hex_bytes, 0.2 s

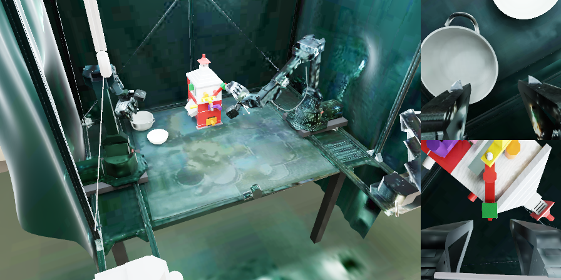R 92 694 1257, -55 19 81, -61 -76 -22, 41. L -374 835 1246, 28 96 7, -15 12 -98, 54. Camera 936, 0 62 78, 100 0 0

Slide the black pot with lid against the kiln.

80A7FD8208068067F53E2802802819800800800000
